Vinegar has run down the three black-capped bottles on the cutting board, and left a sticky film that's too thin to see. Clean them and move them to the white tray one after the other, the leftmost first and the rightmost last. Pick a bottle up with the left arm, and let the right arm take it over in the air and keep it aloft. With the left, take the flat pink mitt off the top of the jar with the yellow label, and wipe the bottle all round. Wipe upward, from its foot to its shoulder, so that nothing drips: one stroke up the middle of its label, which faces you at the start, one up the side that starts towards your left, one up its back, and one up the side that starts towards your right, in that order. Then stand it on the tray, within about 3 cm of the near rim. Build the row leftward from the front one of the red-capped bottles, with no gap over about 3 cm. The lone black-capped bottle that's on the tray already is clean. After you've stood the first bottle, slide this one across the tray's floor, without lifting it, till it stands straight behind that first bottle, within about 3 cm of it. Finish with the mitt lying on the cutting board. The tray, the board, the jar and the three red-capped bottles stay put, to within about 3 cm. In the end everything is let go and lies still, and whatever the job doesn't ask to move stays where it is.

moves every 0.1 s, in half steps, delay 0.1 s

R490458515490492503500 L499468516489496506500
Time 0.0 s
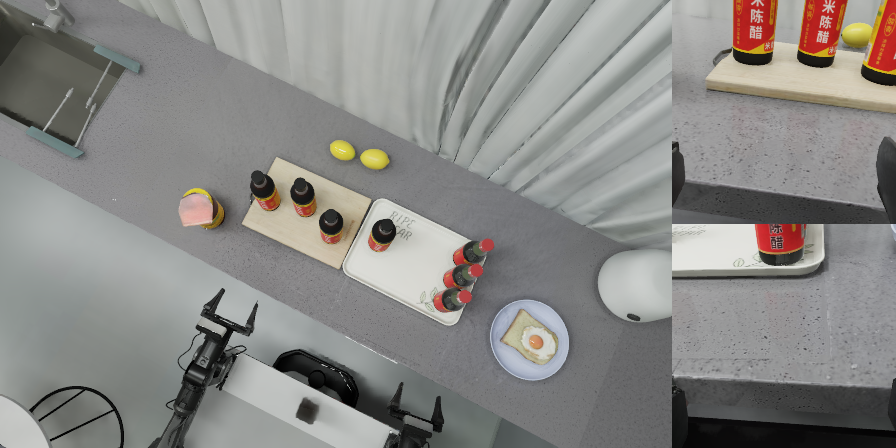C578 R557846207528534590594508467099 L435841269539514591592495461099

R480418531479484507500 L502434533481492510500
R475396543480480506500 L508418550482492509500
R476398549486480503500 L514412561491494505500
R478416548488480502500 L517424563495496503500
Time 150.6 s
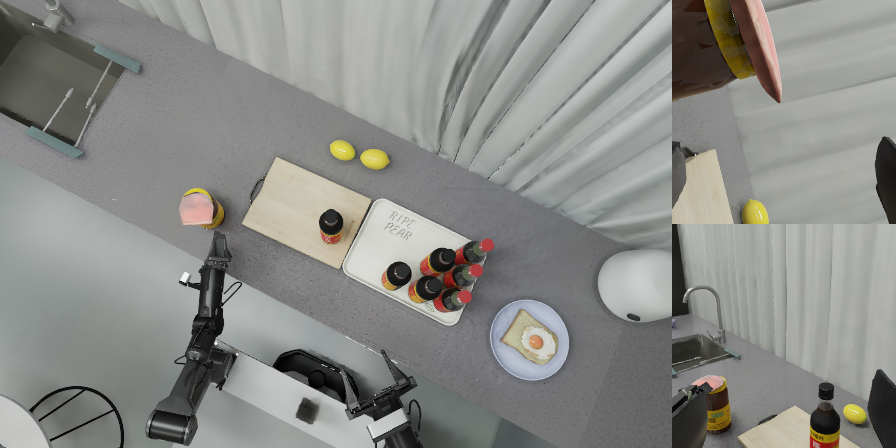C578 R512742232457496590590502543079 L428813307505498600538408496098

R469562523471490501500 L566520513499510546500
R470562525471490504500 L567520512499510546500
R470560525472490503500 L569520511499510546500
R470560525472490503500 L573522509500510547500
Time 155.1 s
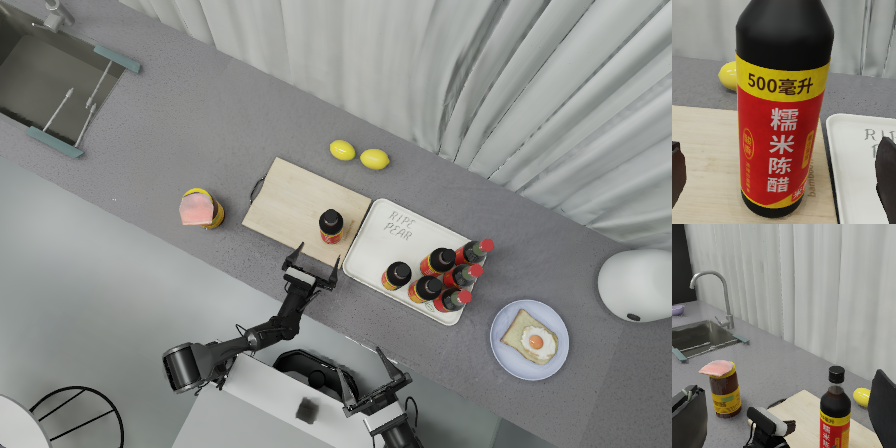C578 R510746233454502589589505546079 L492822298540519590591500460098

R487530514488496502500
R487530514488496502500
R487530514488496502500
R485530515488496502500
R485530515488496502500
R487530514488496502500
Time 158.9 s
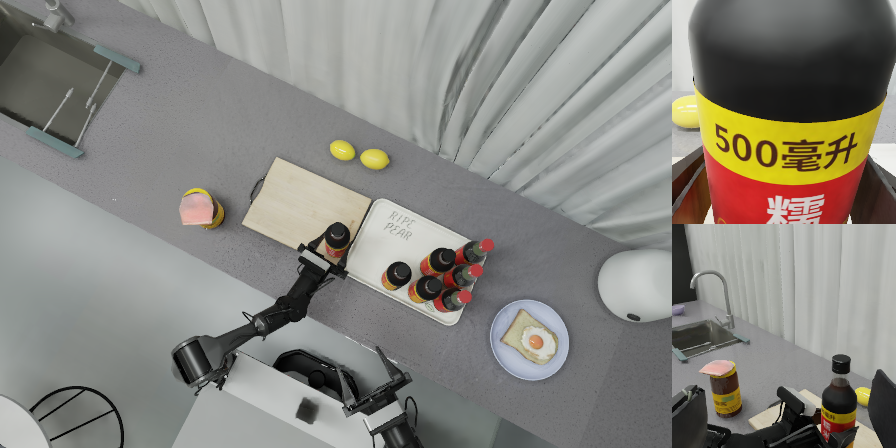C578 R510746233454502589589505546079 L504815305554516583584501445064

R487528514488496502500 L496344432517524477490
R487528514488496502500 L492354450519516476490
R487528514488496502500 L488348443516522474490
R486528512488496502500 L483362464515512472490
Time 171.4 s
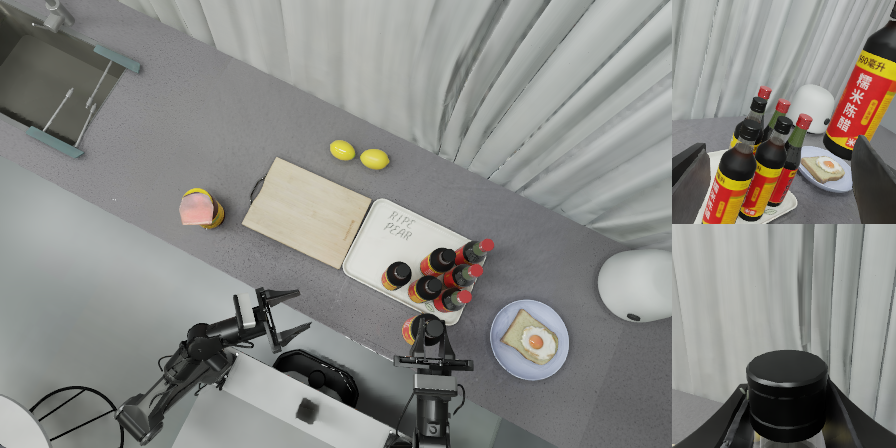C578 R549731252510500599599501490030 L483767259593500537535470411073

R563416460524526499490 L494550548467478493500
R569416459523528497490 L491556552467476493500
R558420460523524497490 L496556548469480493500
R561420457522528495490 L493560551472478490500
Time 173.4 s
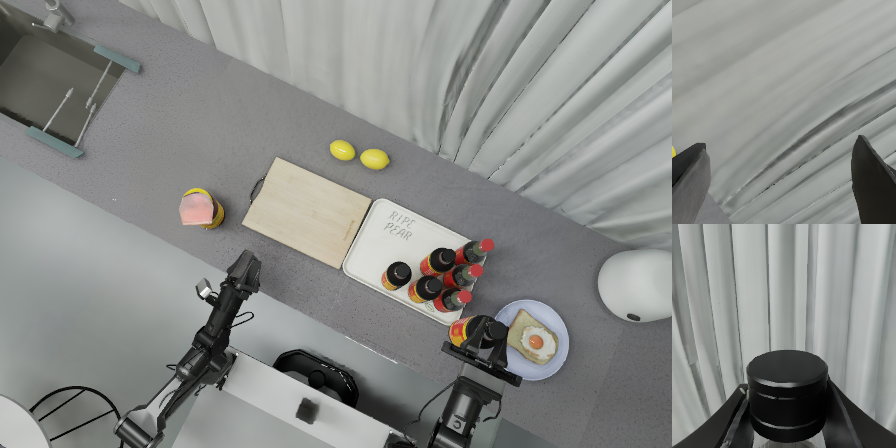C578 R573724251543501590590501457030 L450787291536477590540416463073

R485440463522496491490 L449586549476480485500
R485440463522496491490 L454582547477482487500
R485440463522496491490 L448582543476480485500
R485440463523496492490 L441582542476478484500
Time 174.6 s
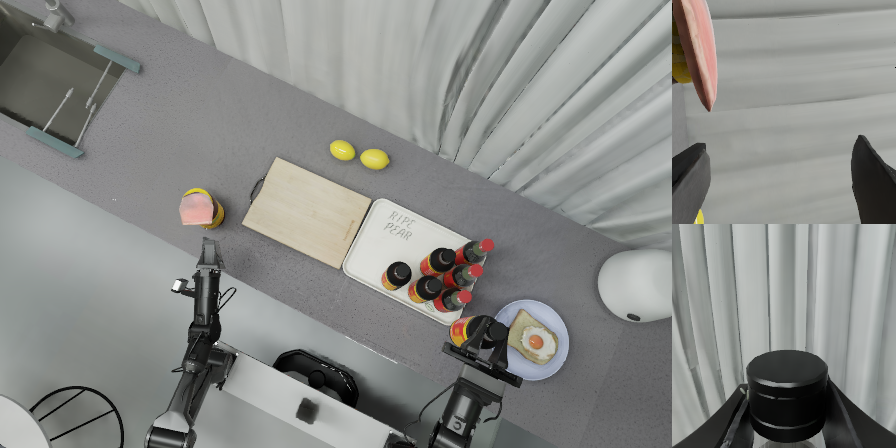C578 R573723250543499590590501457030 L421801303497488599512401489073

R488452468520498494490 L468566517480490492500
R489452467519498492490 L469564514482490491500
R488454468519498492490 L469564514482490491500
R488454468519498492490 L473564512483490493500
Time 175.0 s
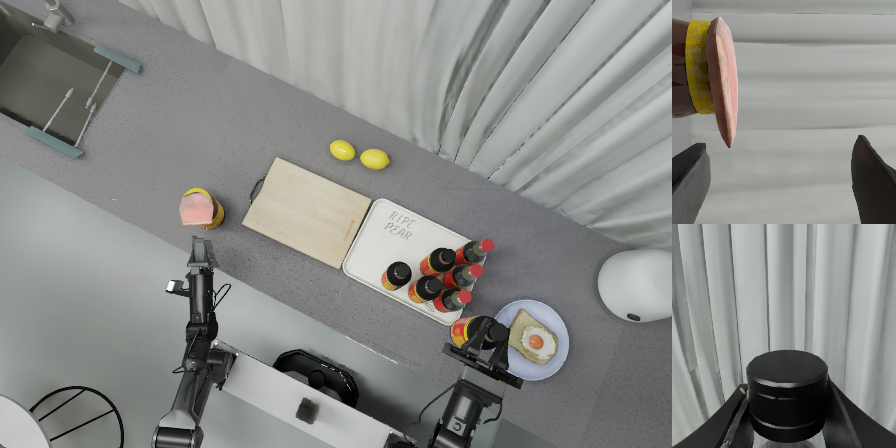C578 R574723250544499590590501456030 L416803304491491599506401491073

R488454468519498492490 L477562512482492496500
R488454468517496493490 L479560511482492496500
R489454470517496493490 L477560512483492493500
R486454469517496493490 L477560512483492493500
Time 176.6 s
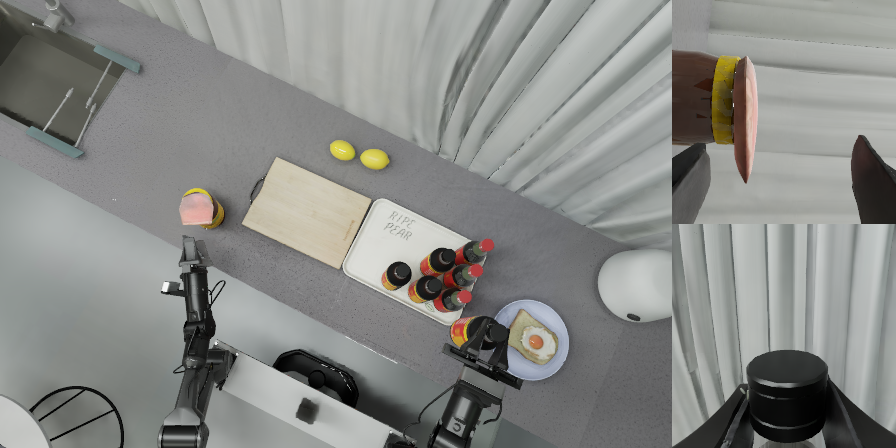C578 R573722250544498590590501456030 L411805304485494599500400494073

R491456471517498493490 L496552509485498501500
R490460473515498494490 L496550509485498501500
R490464476513496495490 L497552508485498501500
R491466478513498495490 L497552508485498501500
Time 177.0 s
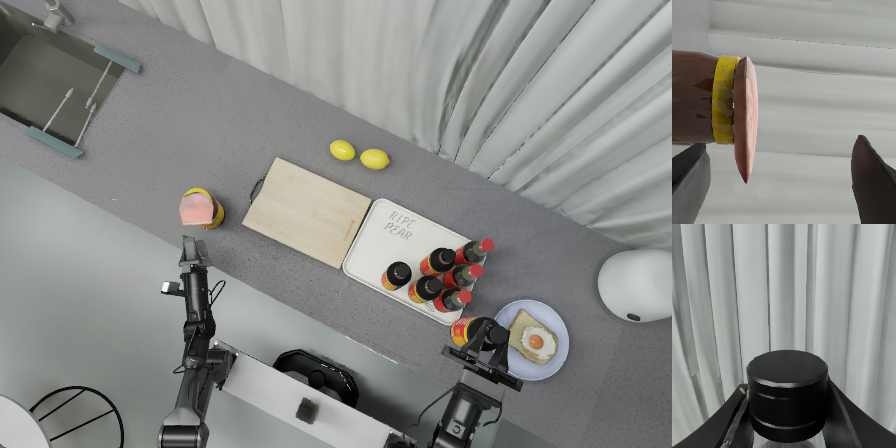C578 R573721249543496590590501457030 L411806304485494599500400494073

R491466478513498495490 L496550509485500501500
R491466478513498495490 L496550509486500503500
R492466477513498495490 L497550508487500500500
R492466477513498495490 L497550508487498500500
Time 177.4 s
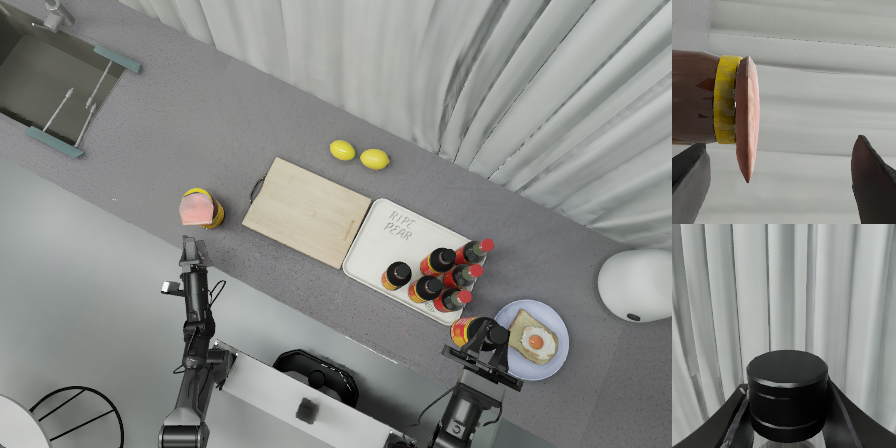C578 R573721249543496590590501457030 L411806305485495599500400495073

R492466477513498495490 L496550509487498500500
R491466478513498495490 L496550509487498500500
R491466478513498495490 L495548507488498502500
R491466478513498495490 L495548507488498502500
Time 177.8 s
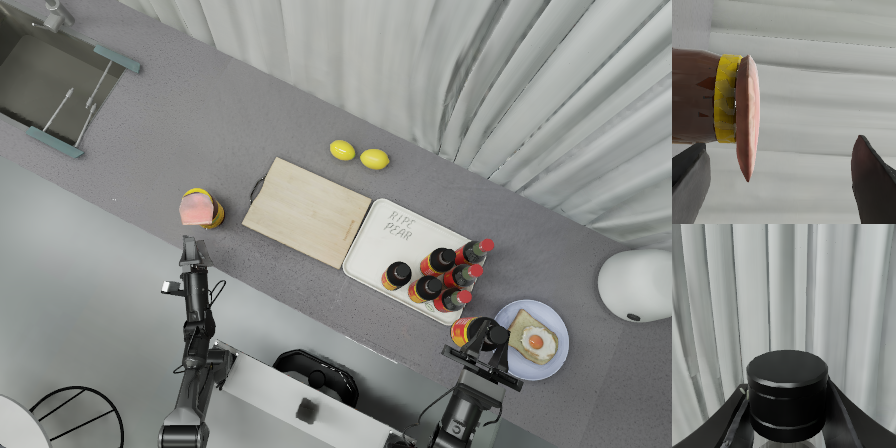C578 R573721249543496590590501457030 L411806305486495599500400495073

R492466477513498495490 L495548507488498502500
R492466477513498495490 L495548507488498502500
R500500500500500500490 L500500500500500500500
hold
R499496498 L500514504
R498492496 L499526507494500501500
R498490496 L497532508491500500500
R495488496505498497490 L497532508491500500500
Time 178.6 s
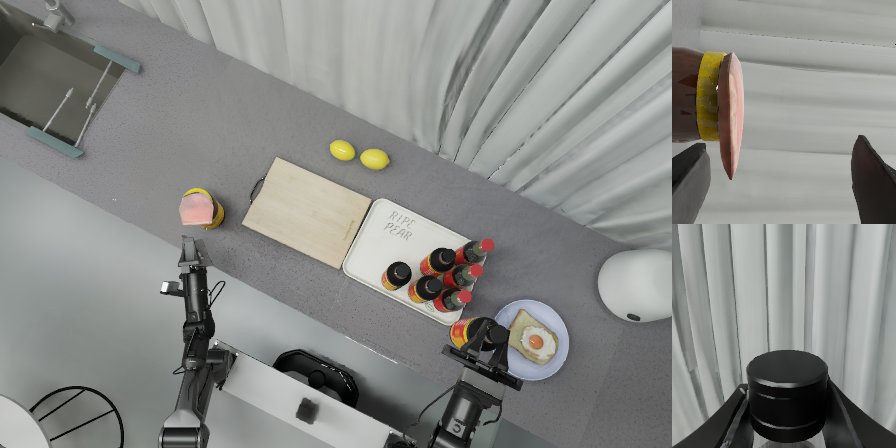C578 R573723250544499590590501456030 L411803304486492599499400492073

R497486495505498497490 L497534508491498500500
R497486495505498497490 L497534508491498500500
R496484493505498497490 L497532508491498500500
R496484493508498498490 L495532507489498501500
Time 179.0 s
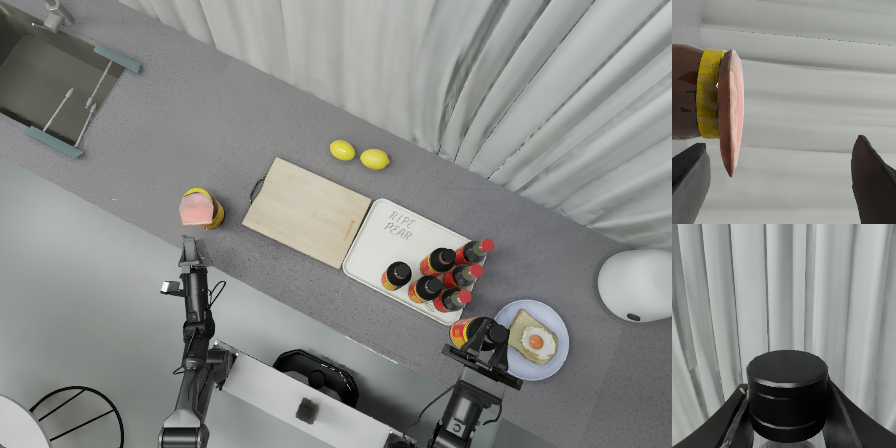C578 R573723250544499590590501456030 L411803304486492599498400492073

R496484493508500498490 L496532509490498503500
R496484493508498498490 L496532509490498503500
R495480491507498496490 L495534507492498502500
R495480491507498496490 L495534507492498502500
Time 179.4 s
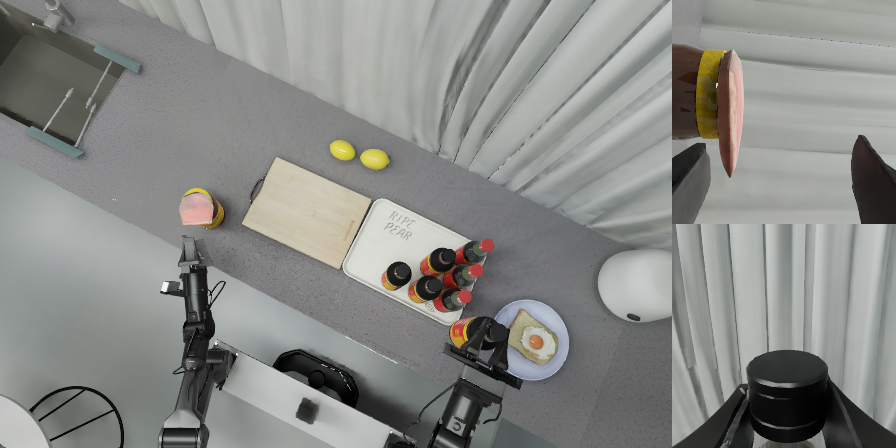C578 R574724250544500590590501456030 L411803304486493599499400492073

R494478492507498496490 L495534507492498502500
R494478492508498498490 L492552520486498503500
R494480492508498498490 L490570532480496504500
R494480489507498496490 L488574545478496505500
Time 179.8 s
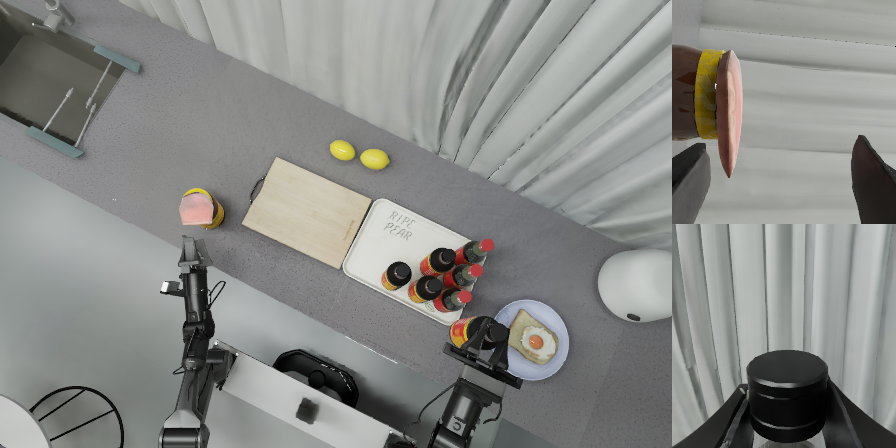C578 R574723250544500590590501456030 L411804305486493599500400493073

R494480489507498496490 L488572554480496504500
R494480489507498496490 L488554558486498503491
R494480489508498498490 L489542560489498501491
R494480489508498498490 L491532552494498501486
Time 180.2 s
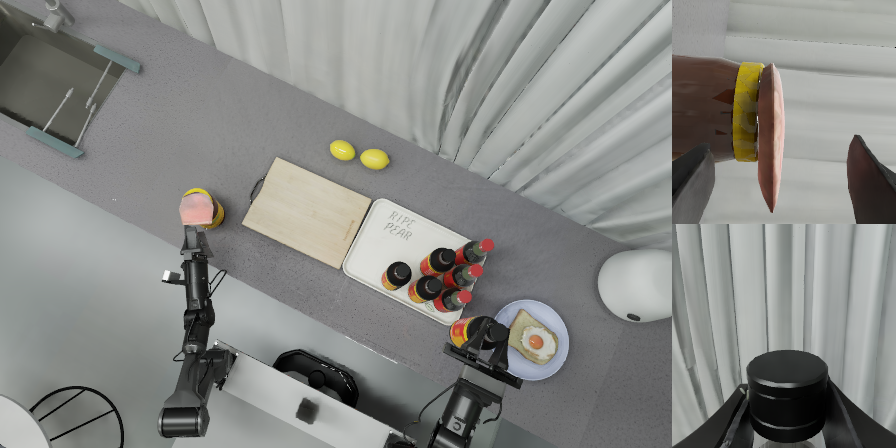C578 R574723250544500590590501456030 L410810314485501599501400501064

R493480490507498496490 L492530545494498501490
R493480490507498496490 L493530531495498498495
R494480489507498496490 L497532520494500497500
R496480488507498496490 L492532511494498501500
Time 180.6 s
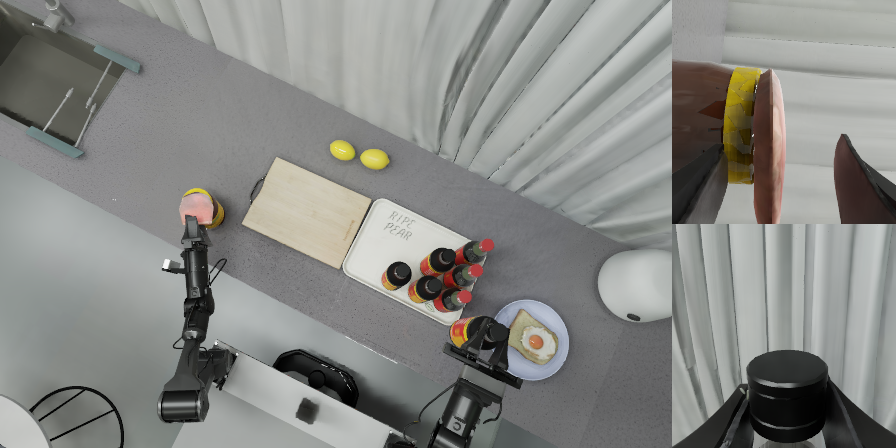C578 R574723250544500590590501456030 L409810319485500599501400501055

R495480491507498496490 L490530507493498504500
R494480489507498496490 L491528505493498504460
R494480489508498498490 L494528505494498501460
R494480489508498498490 L497514504494498501461
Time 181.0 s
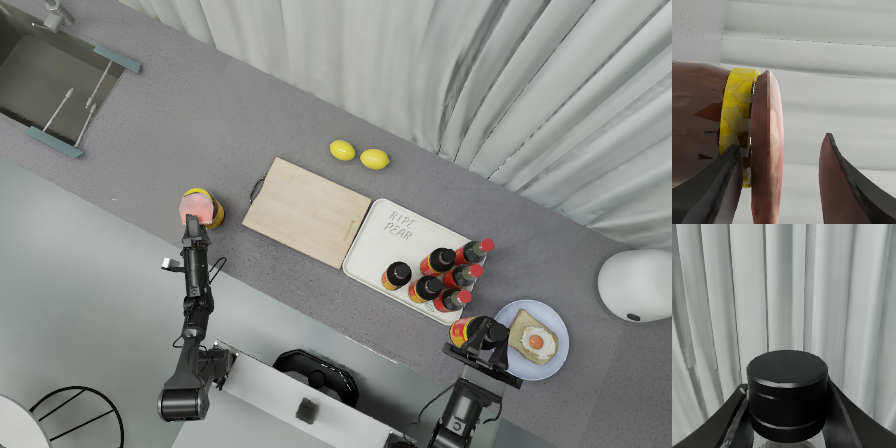C578 R574723250544500590590501456030 L409809320485500599501400500020

R494480489508498498490 L498500501494500501480
R494480489507498496490 L522486495496506505491
R494480489507498496490 L544478488497512508491
R494480489507498496490 L565486486500516513491
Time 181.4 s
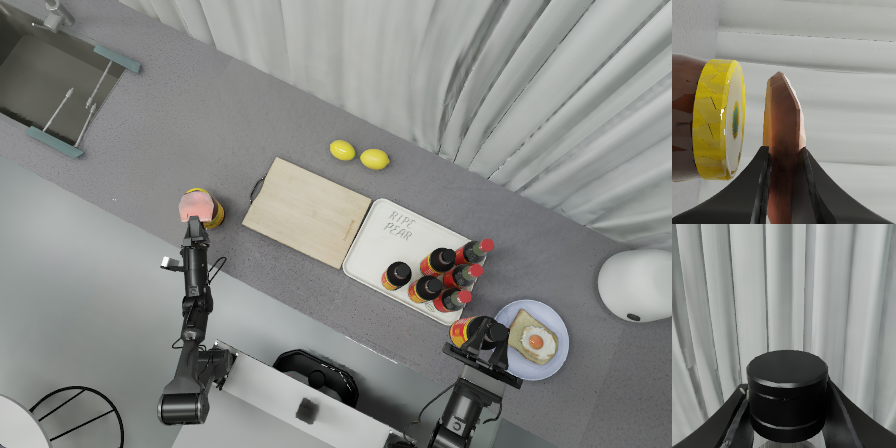C578 R574723250544500590590501456030 L413804319489499599503400499010

R494480489508498498490 L576498485501518515491
R494480489508498498490 L578506486500520518491
R495480491508498498490 L552512491499514512491
R495482491507498496490 L551514489500514513491
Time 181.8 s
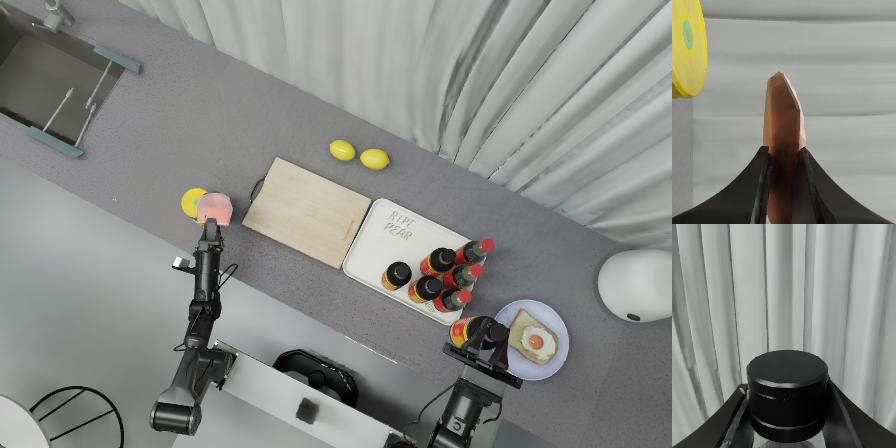C578 R574723250544500590590501456030 L425800316500495600509401495010

R494480489507498496490 L563512487502516517491
R495480491508498498490 L576510485504520520491
R495482491508498498490 L553514490501512515491
R495480491508498498490 L555512489503512514491
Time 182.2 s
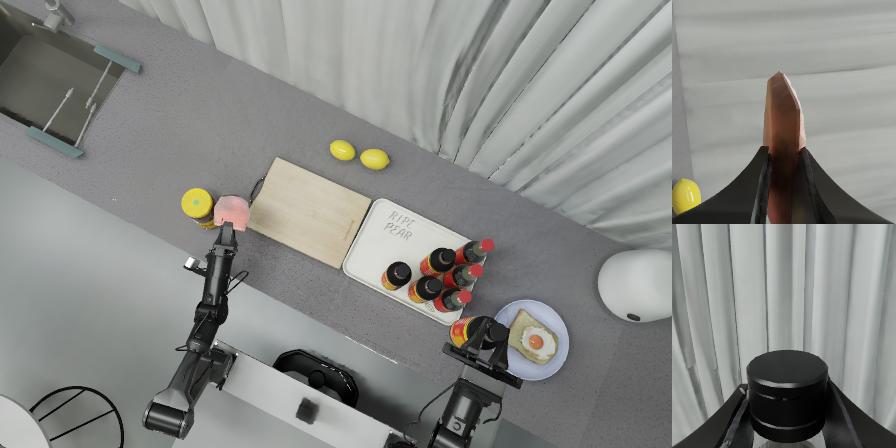C578 R574723250544500590590500456030 L437797313514492599517402490010

R495480491507498496490 L565508486505514518491
R494480489507498496490 L575504483508518520491
R495480491508498498490 L554508487505512518491
R495480491508498498490 L556508486505512518491
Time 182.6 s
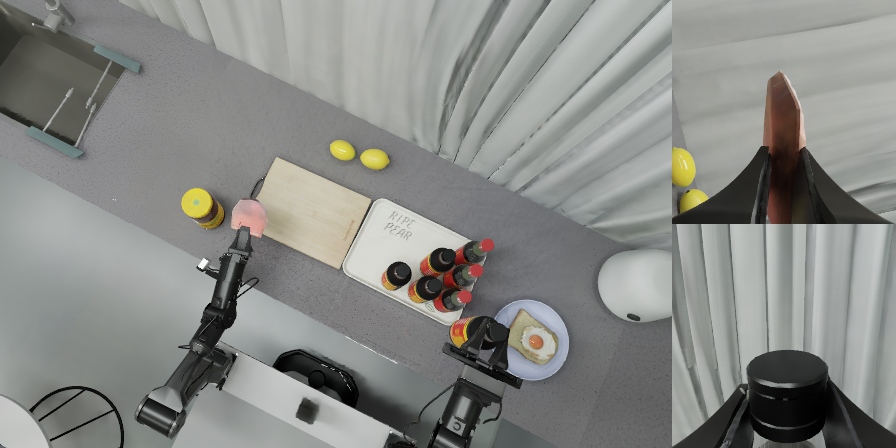C578 R574723250544500590590500456030 L448795309525488596522404483010

R494480489508498498490 L564508484506514520491
R495480491508498498490 L576506481509518522491
R495480491508498498490 L558512490506512520491
R494480489507498496490 L560516489507510521491
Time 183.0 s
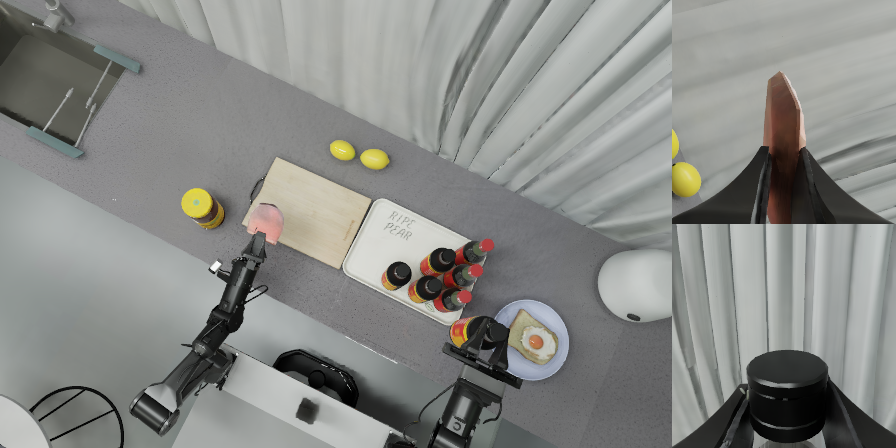C578 R574723250544500590590500456030 L459791304535484592527407474010

R495480491507498496490 L571518485508512523491
R495482491508498498490 L583518481510514527491
R494480489508498498490 L562522490505510522491
R495480491508498498490 L564524489508510523491
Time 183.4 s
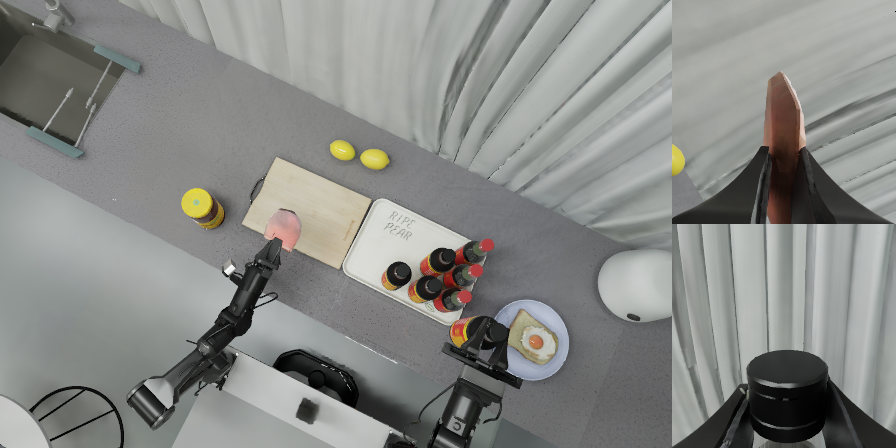C578 R574723250544500590590500456030 L470788300544481588531412465010

R495480491508498498490 L573522484509510525491
R494480489508498498490 L583520477512512527491
R495480491508498498490 L564524484510508524491
R495480491508498498490 L564524484510508524491
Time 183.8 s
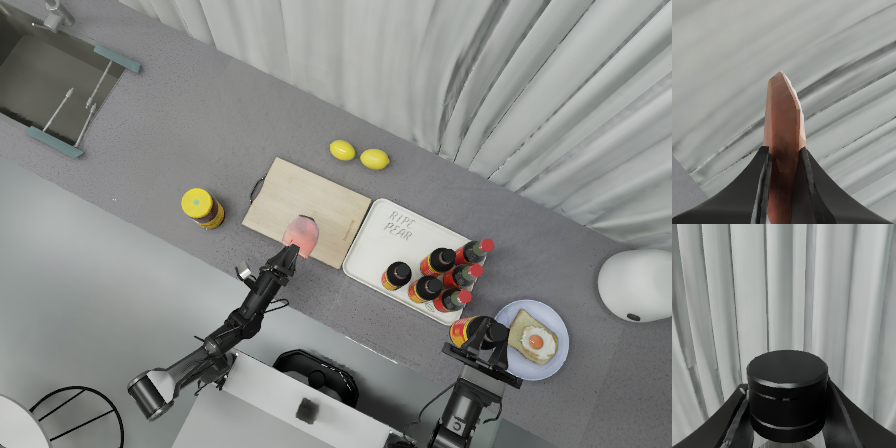C578 R574723250544500590590500456030 L480786295552479583535417457010

R495480491507498496490 L572522478514508527491
R495480491508498498490 L584518471517510527491
R494480489508498498490 L564522480513506525491
R495480491508498498490 L565522477513506525491
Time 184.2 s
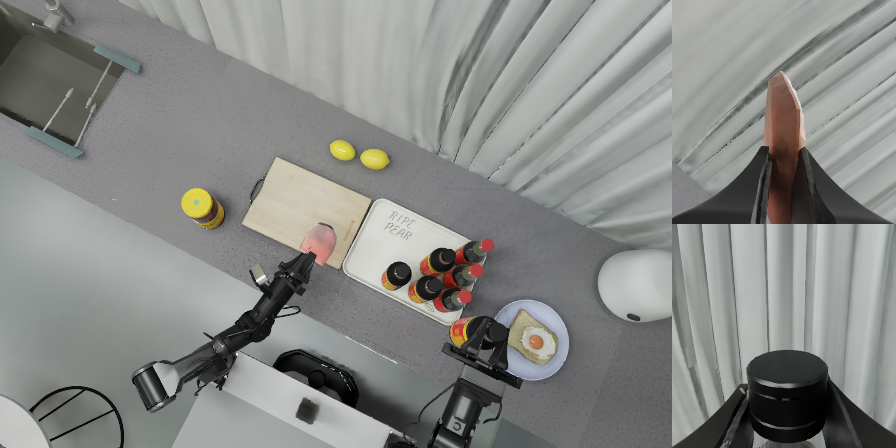C578 R573724250544500590590500456030 L491783290559477577539424447010

R495480491507498496490 L572520473516506526491
R494480489507498496490 L583518465521506527491
R495480491508500498490 L564524475517504523491
R495480491508500498490 L565522473518504525491
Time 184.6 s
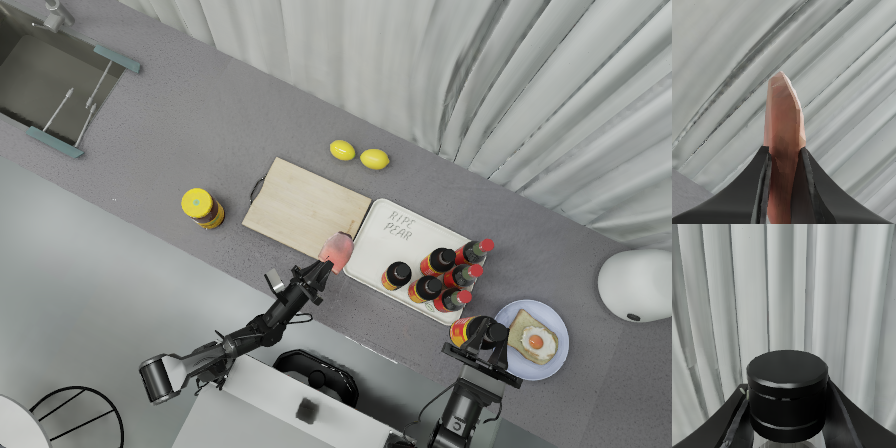C578 R573724250544500590590500456030 L501781285564475572542433439010

R496480488508500498490 L572520469520504526491
R497482490508498498490 L583516461524504528491
R497482490508498498490 L564522471519502524491
R495482491507498496490 L563520469520500521491
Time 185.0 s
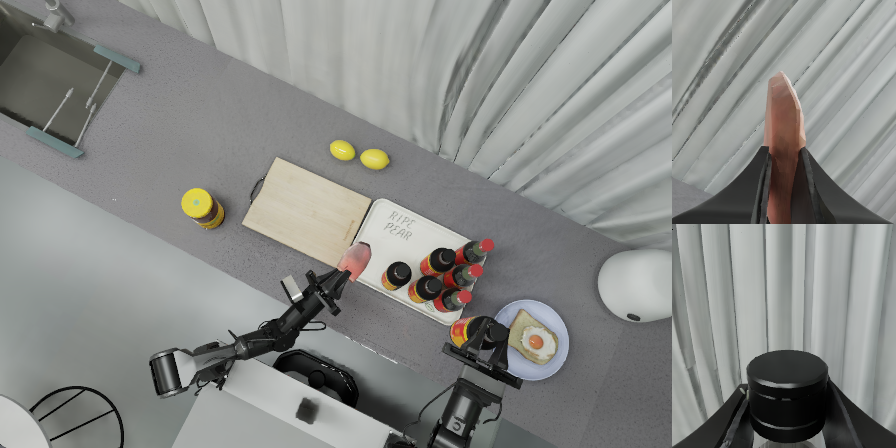C578 R573723250544499590590500456030 L511779279568473568546443432010

R495482491507498496490 L569518464523500522491
R495482491507498496490 L579514456526500524491
R495482491508498498490 L560518468522500520491
R495482491508498498490 L560518468522498520491
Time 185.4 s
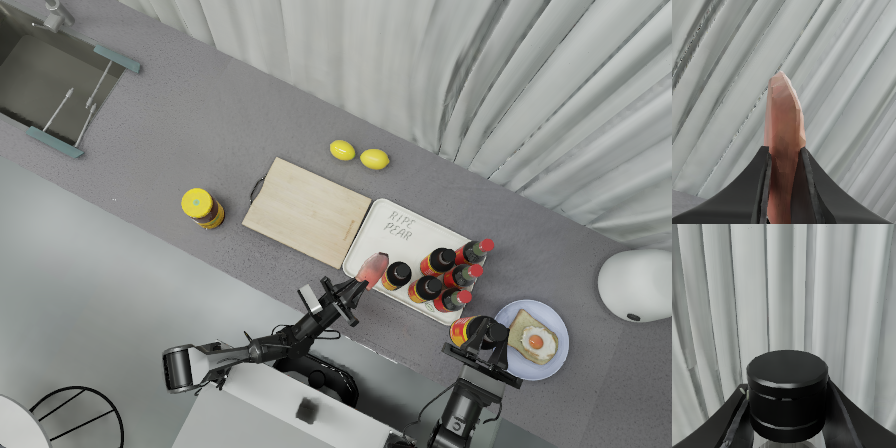C578 R573723250544499590590500456030 L521777274570470565549454426010

R495482491508498498490 L568516462525498521491
R495484491507498496490 L580512454531496524491
R495484491507498496490 L560518464525498521491
R497486490 L560518464524496519491
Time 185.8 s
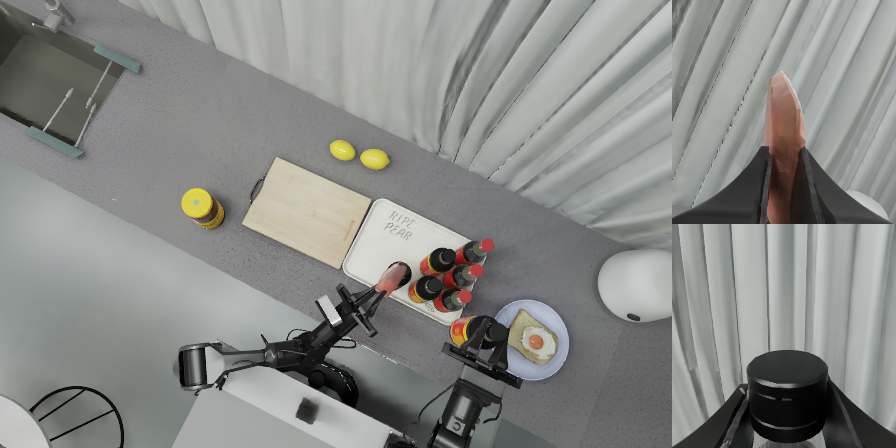C578 R573723250543498590590500457030 L531776268572468562553466422010

R497486490 L567514460525494518491
R497486490 L574512456529492521491
R496486488 L558516465524494519491
R496486488 L549518469523494517491
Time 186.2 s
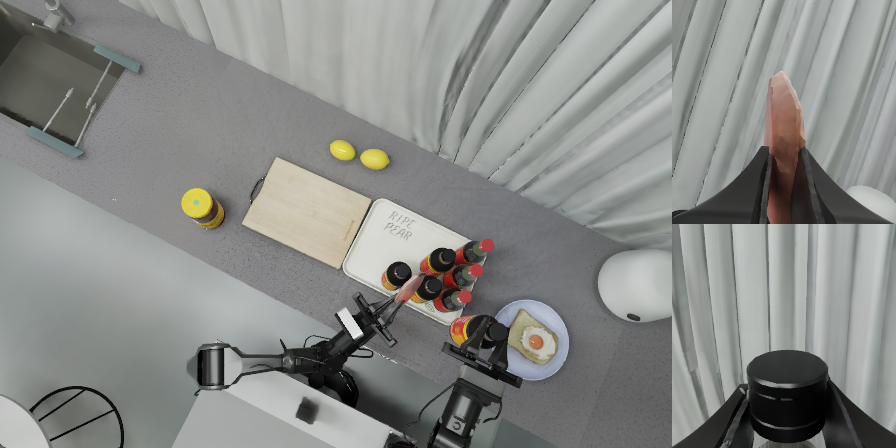C578 R573723251543498590590500457030 L541776263571466561557478421010

R497486490 L544516472521496514491
R496486488 L541516471519496515491
R496486488 L538516473518496513491
R496486488 L531514477515498512491
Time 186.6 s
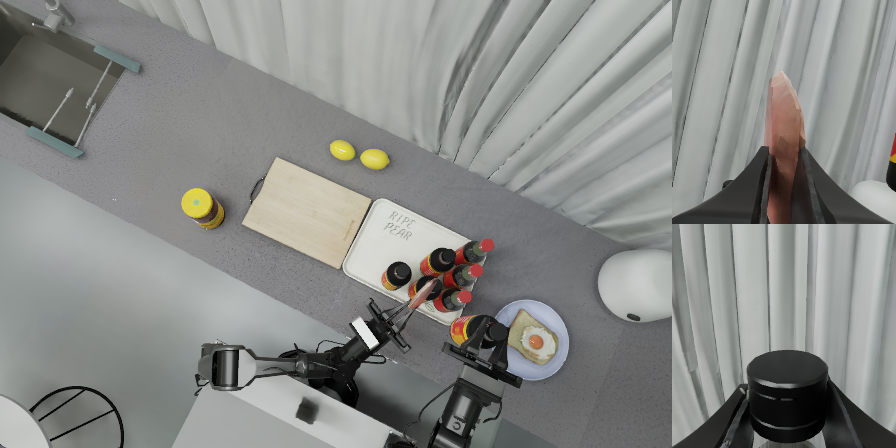C578 R573723251543498590590500457030 L547776260570464561561485422010

R496486488 L525512478515498510491
R496486488 L523510479515500510491
R496486488 L521510480514500509491
R496486488 L521510480512500510491
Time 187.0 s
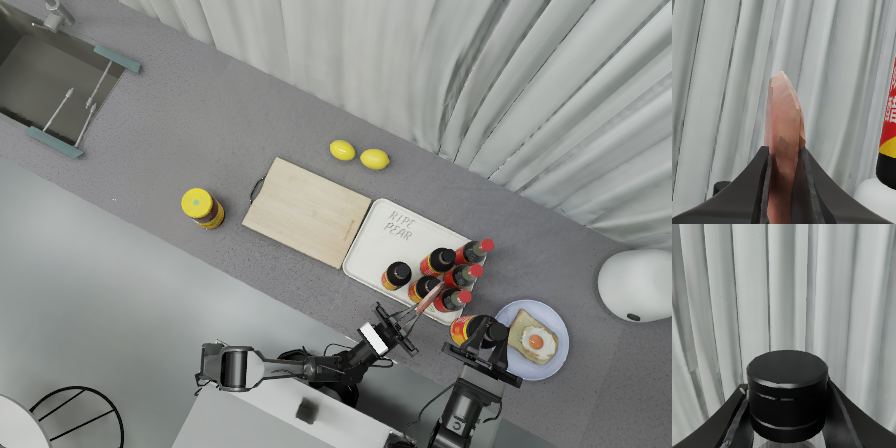C578 R573723250543498590590500457030 L551777259570463562562489423010

R497488490 L521510480512500510491
R498488492 L516510483512502510491
R498490492 L510508485511502508491
R499490494 L506508486511502508491
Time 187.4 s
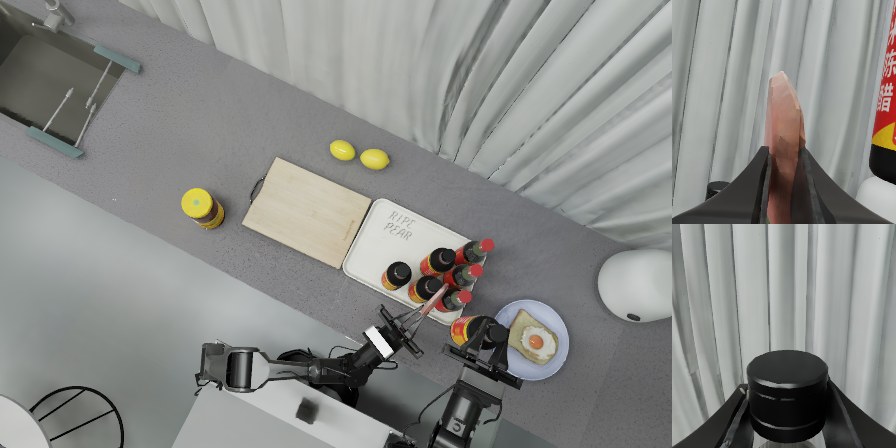C578 R573722250543497590590501457030 L553777258569463562564491423010

R499490494 L504506486510504506491
R499490494 L504506486508504507491
R499490494 L506506486508504507491
R496490493 L506506486509504509491
R496490493 L506506486508504507491
R497490495 L506506486508504507491
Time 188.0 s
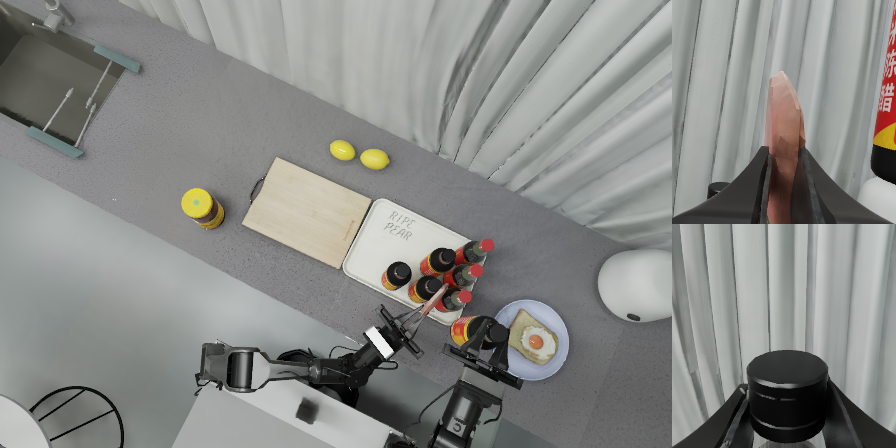C578 R573722250543498590590501457030 L553777258569463562564491424010

R497490495 L506506486508504507491
R496490493 L506508486508504507491
R496490493 L506508486509504509491
R497490495 L506508486509504509491
R499494498503500501490 L512526471510506511491
R501498502 L517542455513508511491
R501498502 L530540441513508511491
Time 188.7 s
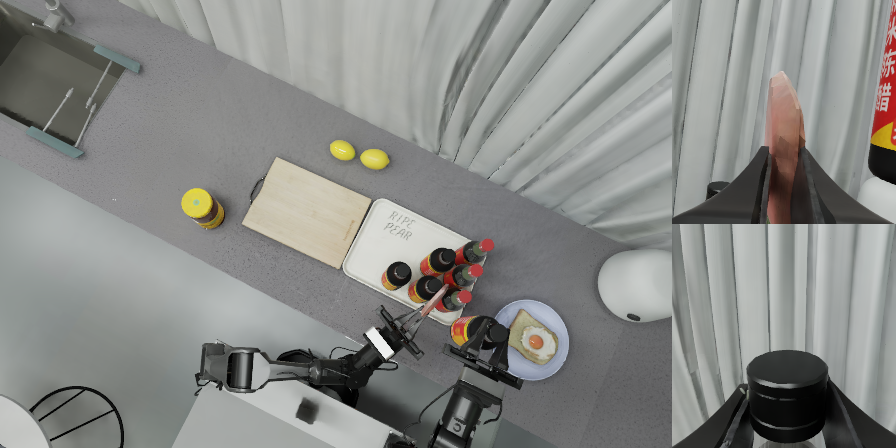C578 R573722250543498590590501457030 L553778256569463562564492424010

R502500504 L541532431513508511491
L546508428514508509491
L542486435514504504491
R503500496 L529456453524500499491
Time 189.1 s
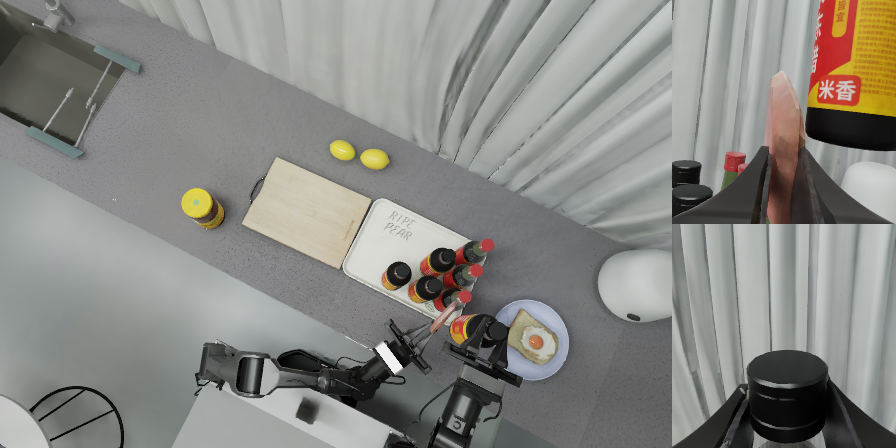C578 R573723251543498590590501457030 L560781247571463560562494422010

R503504496 L517434468531498495491
R501508497 L508416477539498493491
R499510498 L506406481544496493491
R497508499 L504418482542498494491
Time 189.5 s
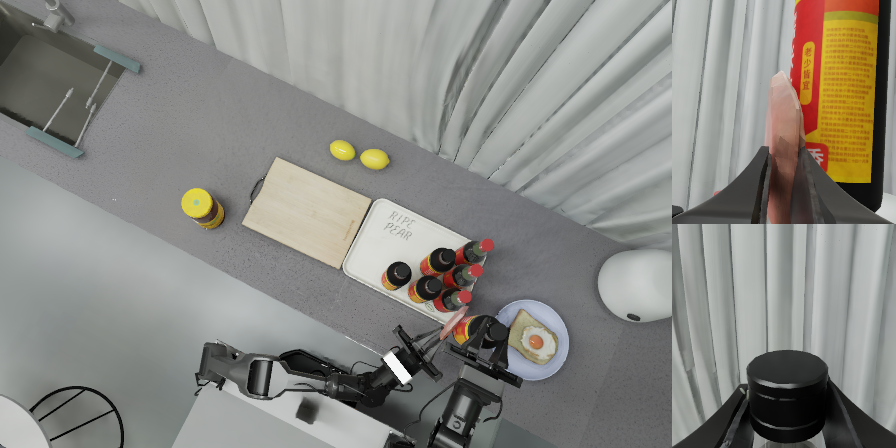C578 R574725251544497590590499456030 L562769246565451558566499425010

R497508499 L507422483541498496491
R499508498 L510422481542496498491
R498504496 L513438482537498501491
R498504496 L506448490533498503491
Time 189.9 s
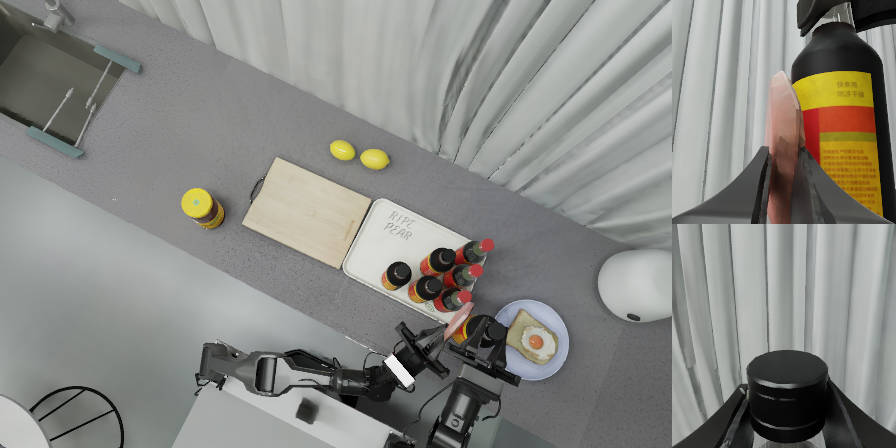C578 R574727251543498590590501457030 L561755247557437552570505429010

R498502496 L500456500530498505491
R494498497 L483474520522502507491
R489494497504496498490 L469490536514506509491
R473490496504486498490 L457512538504520512491
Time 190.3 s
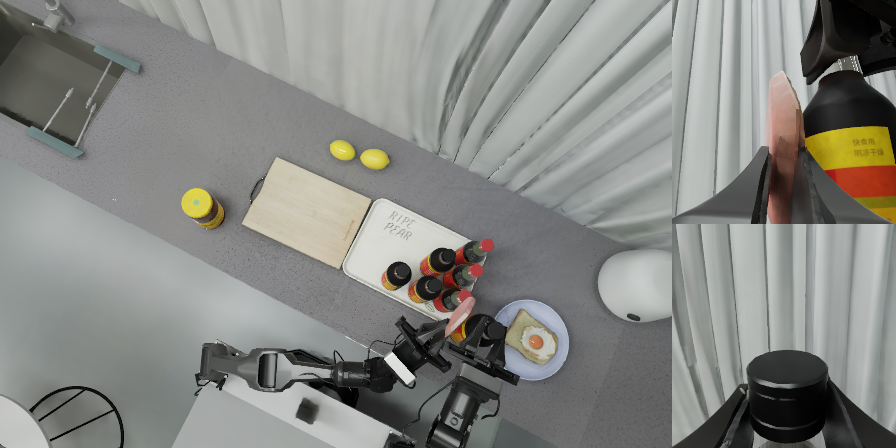C578 R574728251544498590590501456030 L559752252557432547571511430010

R453486497504478500490 L446526535498530513491
R436484500503468501490 L443540530493538513491
R430484501504464503490 L443550525490542515491
R447484498504472500490 L464540512493532513491
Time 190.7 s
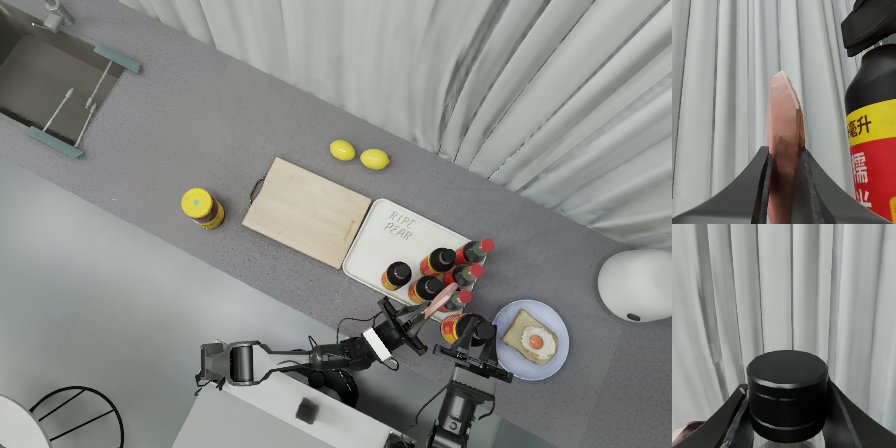C578 R566728252530498595595502470030 L549756260566437541558509419010

R443480494505472502490 L467544511491532514491
R437476492505468502490 L465552514490536515491
R428476493505464502490 L460562519484540517491
R422478494505460504490 L459564521484542517491
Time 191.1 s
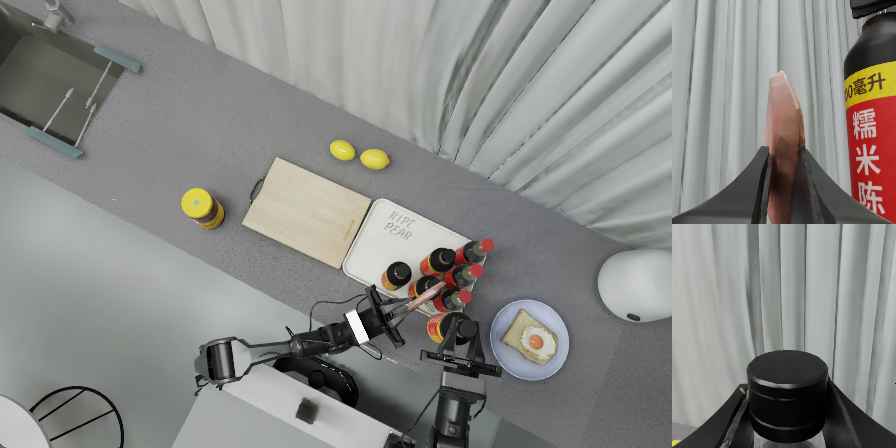C578 R557726252515497599599501485030 L543762263576443532542505409010

R420480495503460505490 L460566519482542518491
R420482495503460505490 L464566512482542518491
R419484497503458505490 L463568511483540520491
R416488504501456506490 L463568511482540521491
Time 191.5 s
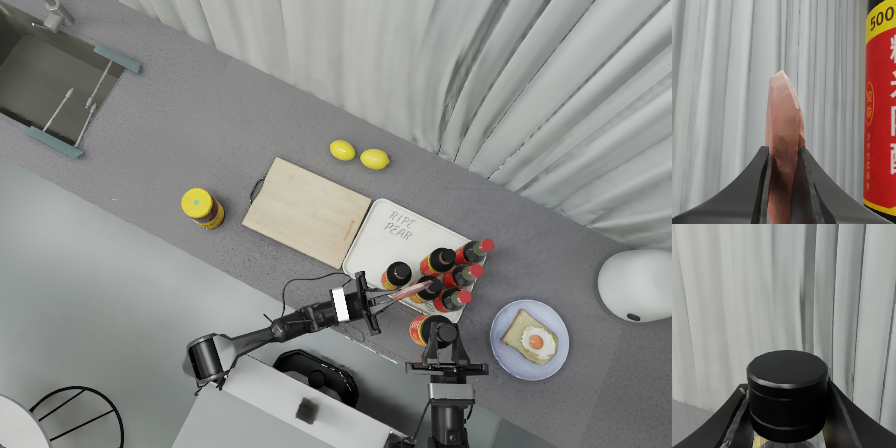C578 R547723249497495600600502503030 L536771266586453518520500402010

R412492505498454505490 L458566506481540519491
R412492505498452505490 L456566503480540517491
R421496505497456506490 L461556486481534515491
R431496502497462508490 L466546475482528514491
